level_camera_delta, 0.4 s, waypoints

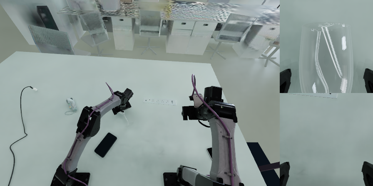R 291 577 337, -2 89 46, 100 1 3, 90. L -135 850 530, -17 95 27, 86 1 51, 90. Camera 882, 2 77 64, 100 -2 0

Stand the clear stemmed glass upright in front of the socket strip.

L499502502499501499500
